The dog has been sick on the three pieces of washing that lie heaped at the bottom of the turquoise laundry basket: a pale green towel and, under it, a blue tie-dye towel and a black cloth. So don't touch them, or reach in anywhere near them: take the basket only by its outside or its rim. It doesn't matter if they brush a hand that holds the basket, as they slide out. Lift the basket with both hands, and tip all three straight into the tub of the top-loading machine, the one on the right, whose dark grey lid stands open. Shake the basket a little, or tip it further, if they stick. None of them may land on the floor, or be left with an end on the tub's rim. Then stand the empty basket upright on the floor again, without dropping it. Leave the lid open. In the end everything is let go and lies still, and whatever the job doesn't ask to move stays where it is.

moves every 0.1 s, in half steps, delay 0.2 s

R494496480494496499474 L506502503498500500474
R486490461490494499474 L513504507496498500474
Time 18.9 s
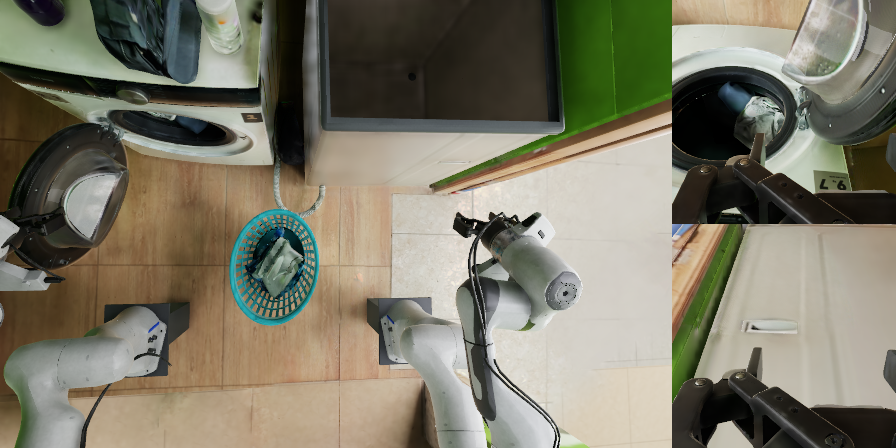C582 R617713272502589546400503499087e600667124 L360714272500588547400500500087e372668123

R476482434484488497477 L523506512492496501476
R468470417480484496486 L534506517492494503486
R471468424484484496495 L532502517492494501495
R467468423484484496500 L538500521492494501500
R462472417482482496500 L540500524492494499500
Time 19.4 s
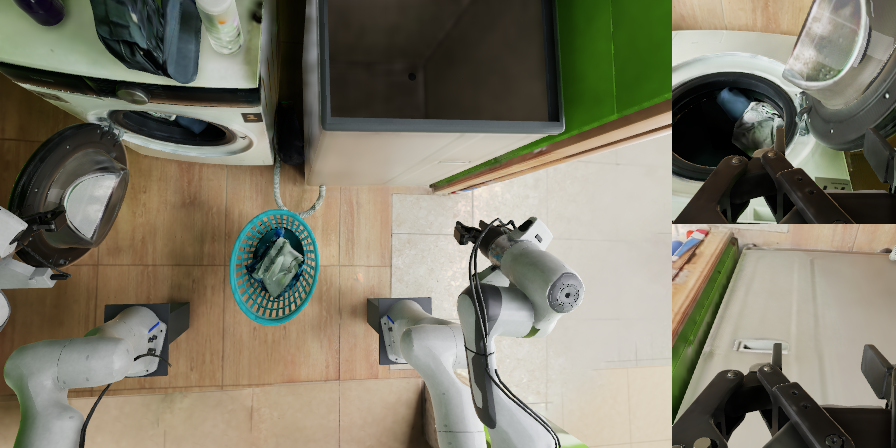C582 R614713264501592538400503495060e601670121 L361717273498590544400499499061e373666125

R460472415482480496500 L545500526490494499500
R454472412482480498500 L549504528490492501500
R451472410480478498500 L553506527490492501500
R447472408480478498500 L557506527488490501500
R459476429484482499500 L544502522492492499500
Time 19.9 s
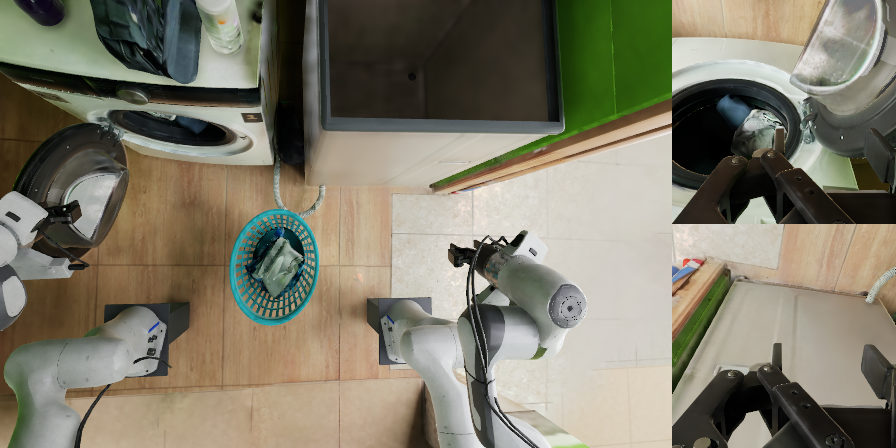C582 R608710250500596527401504485060e604676117 L367719276496592540400497496061e373661130

R459476431484482499500 L548504522492492499500
R455478426482480502500 L552506521490492499500
R448478416478478502500 L560510523490490499500
R458480434484482499500 L552506519490492499500
R455480432484480501500 L554508519490492499500
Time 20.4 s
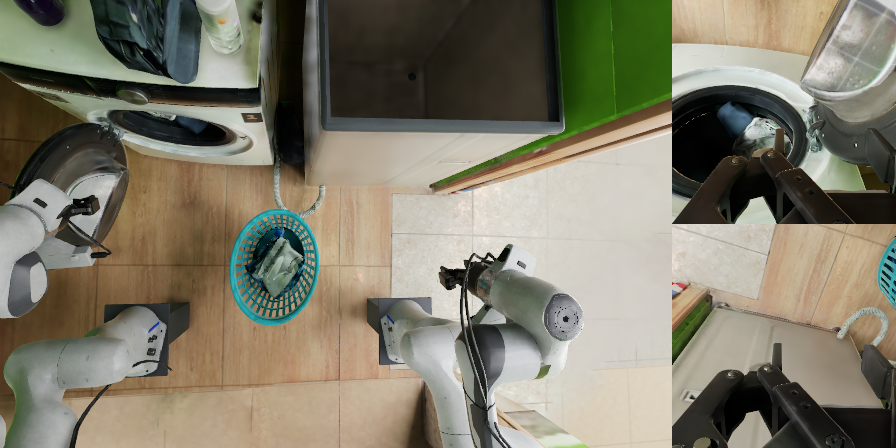C582 R600708236497599515403501475060e607680114 L375721279493593535400495492061e375656136

R451480428482478502500 L560510519490490499500
R444480419480476504500 L568514518488490499500
R456480436484480501500 L558510515490492499500
R454482436486480503500 L560512515490492499500
R447484431484478503500 L564514514490490497500
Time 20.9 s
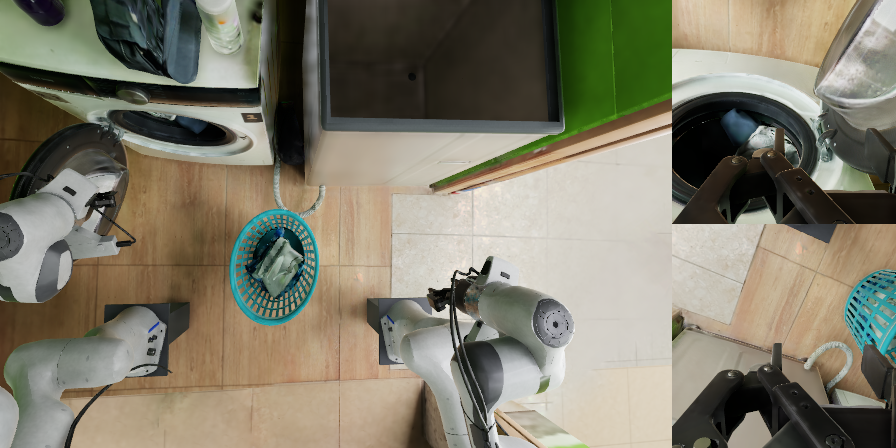C582 R591706224495600502407496464060e611681114 L384725282490595530401493488061e377652144

R439486423482476506500 L574518513488488497500
R452486438486480503500 L561514512490490499500
R450488438486478505500 L565516512490490499500
R444490435487478507500 L569518512490488499500
R433492428485474507500 L579522511490488499500
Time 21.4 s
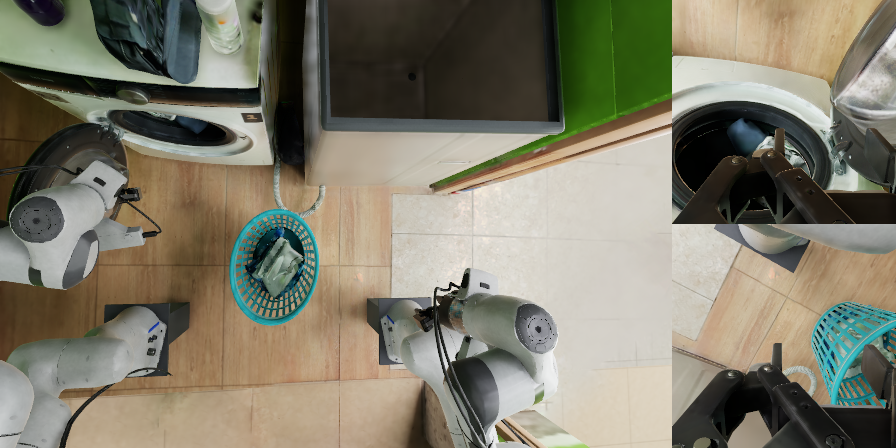C582 R582705214492599492411490455060e614681114 L393729283489596525401492485061e378648151

R448492443488480505500 L565516508490490499500
R447496445491478507500 L569518508490490497500
R440498441489476509500 L571520507490488497500
R430500434489474511500 L581524507490488497500
R447502449491478507500 L567518506492490497500
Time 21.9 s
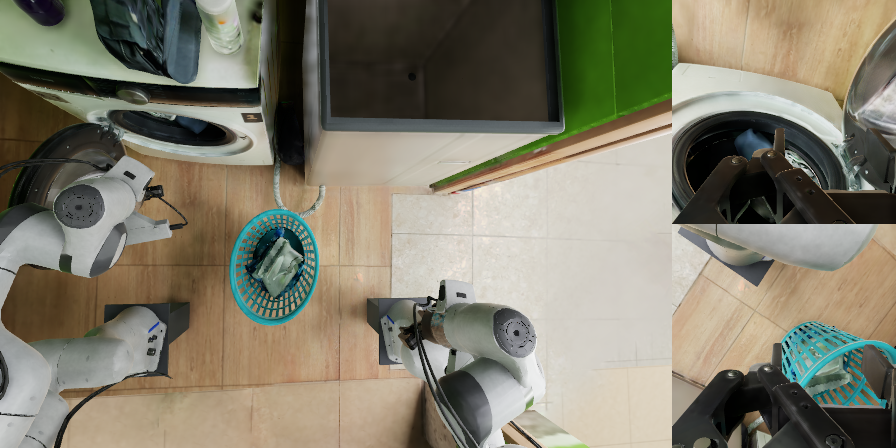C582 R570706203489598482419480444060e618681115 L404734285487597520402491480061e381645160

R445508451493478509500 L571520503492488497500
R439514449491476511500 L573522503490488497500
R429520444491472513500 L583526502490486497500
R444518457495478511500 L568520502492490497500
R440524463497478512500 L570520501492488497500
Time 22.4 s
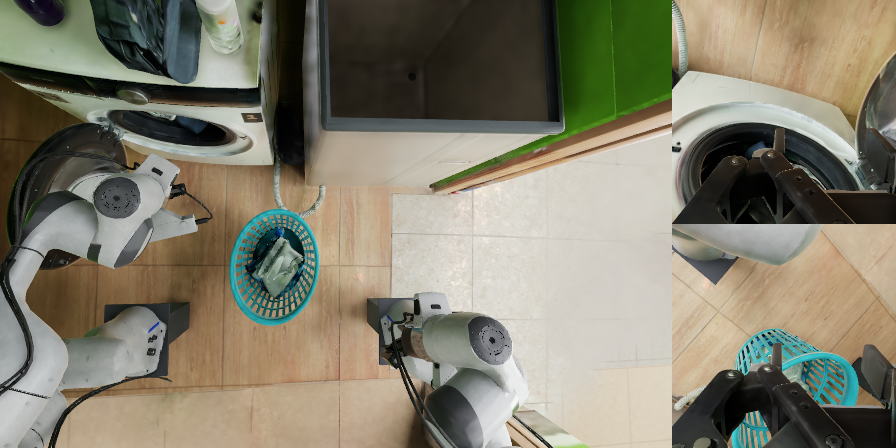C582 R560706194485596475428472436060e622681116 L415739285487598516403491476061e382643167

R433528466499476516500 L572522501492488497500
R422532461500472518500 L580526499492486497500
R439528470499478514500 L564518500492490497500
R439532472501478516500 L566520500492490497500
R433536472504476518500 L570522499492488497500
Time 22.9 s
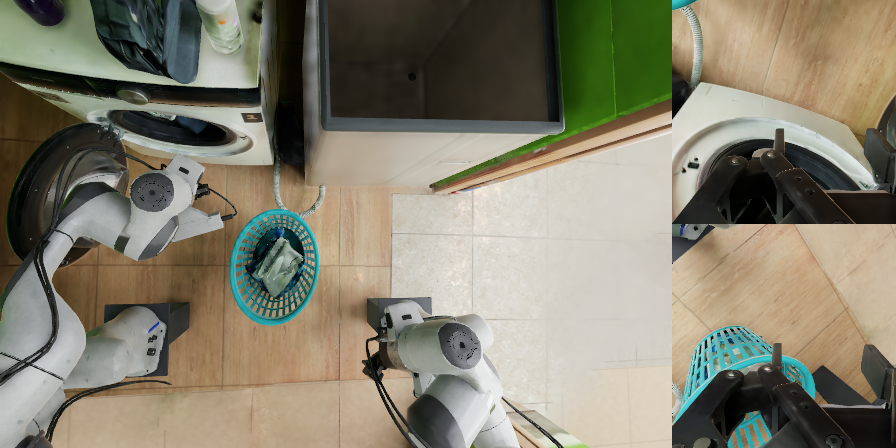C582 R547710185481593469442464427060e625682117 L429746284488599510405492470061e384642177

R423544469504472522500 L580526497492488497500
R439538476503478516500 L566518498494490497500
R442542477506478518500 L566520500494490497500
R436546480506478520500 L570520499494490497500
R426552477508474521500 L580526497492490497500
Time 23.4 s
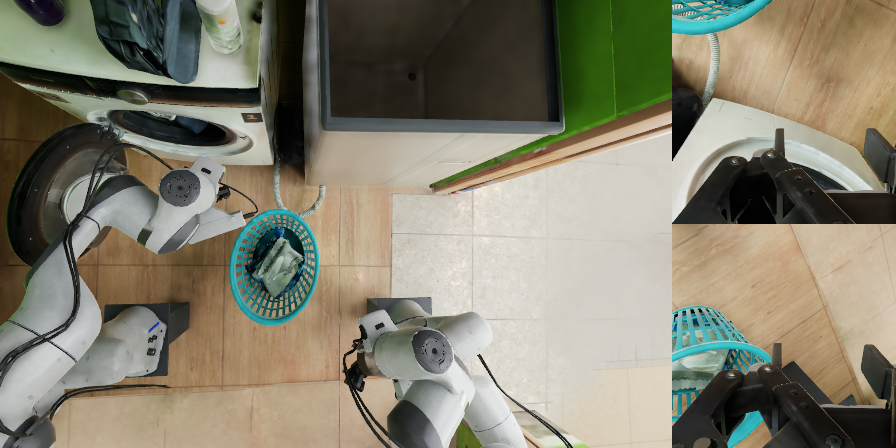C582 R535717179476591467457460419060e628683117 L441751282491599504407493465061e385642186

R442544483508480517500 L566520498494492499500
R442548485508480517500 L568522498494492499500
R439552488510478519500 L572522497494490497500
R430562486510474521500 L580524495493490495500
R447552491509480515500 L564518498496492496500
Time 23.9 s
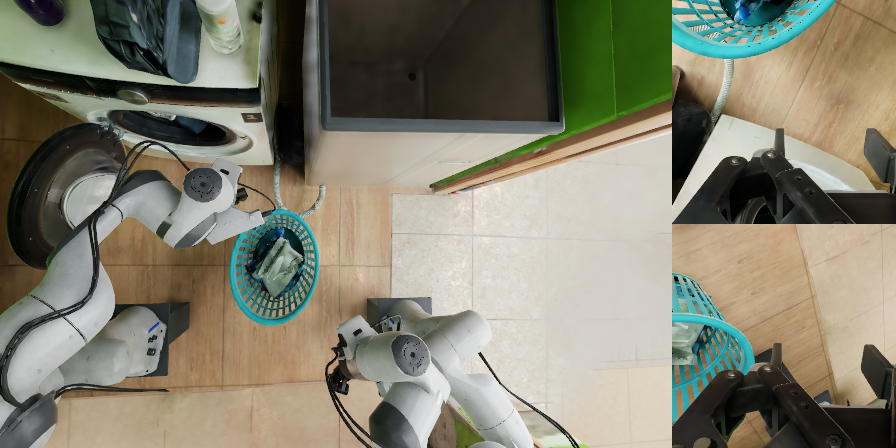C582 R524725175470590467472459413060e630683118 L452756279494600499408493460061e386643196

R447556493510478517500e488490501 L568520500496492496500
R443558495512476519500e482486502 L576522499495490494500
R438564498514474521500 L584526496493490495500
R438574502518472520500 L594530491493488493500
R438578504518472522500 L600534491491488491500
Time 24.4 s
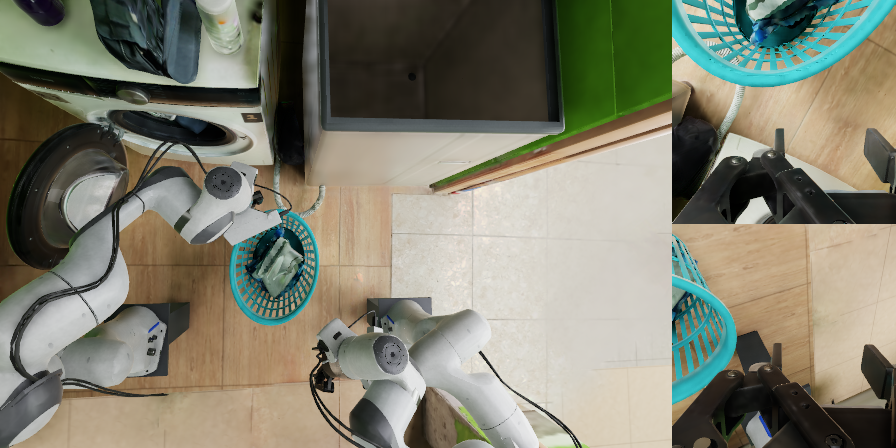C582 R513735173464588468489462408060e629681119 L463761276497600493411494456061e388645205

R446570505518474518500 L590530494493490491500
R451572509518474518500 L592530493491490491500
R451572515520474518500 L594530493491488491500
R457562516518478516500 L582524496493490493500
R462564524519478514500 L586528494493488493500
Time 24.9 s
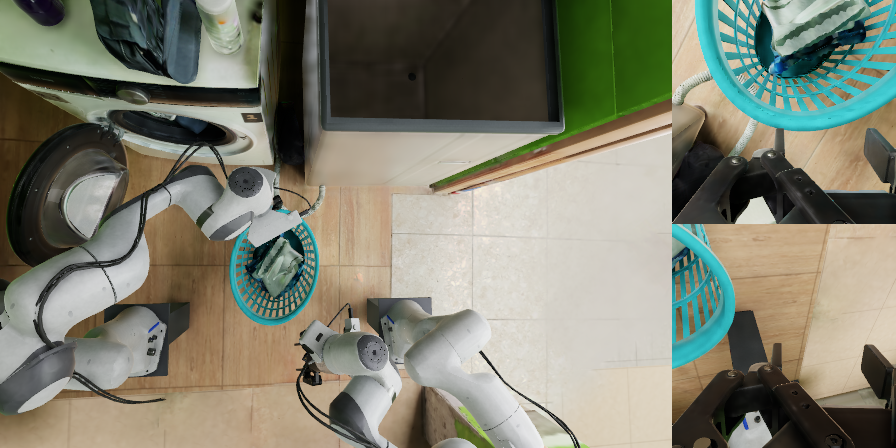C582 R504747173459587472506472404060e625677120 L476767272502599486413495451061e390649215

R463566532520476516500 L590530494491488493500
R470552527517480512500 L574522499493490495500
R475556534517478512500 L576524499493490493500
R475556538519476514500 L578526499493490493500
R479542532515482511500 L563520504495492494500
